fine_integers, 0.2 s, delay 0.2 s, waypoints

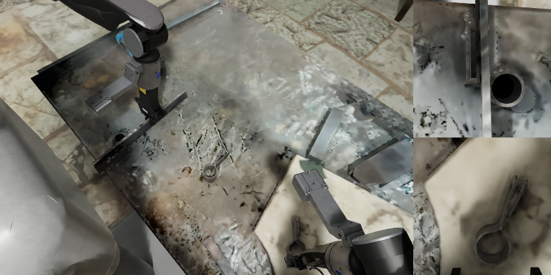R 336 -307 80, 8 15 -98, 89 -46 0, 59. L 307 190 35, -17 -2 -99, -10 99 0, 7. Camera 129 -237 689, 34 37 -86, 74 -67 0
33553,-30726,7997,-26023,-15803,-2308,5922,30678,19019,3452,1501,-29698,131,704

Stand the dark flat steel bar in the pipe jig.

33577,-30767,7948,-26044,-15826,-2289,6010,30580,19064,3032,1499,-29671,127,0
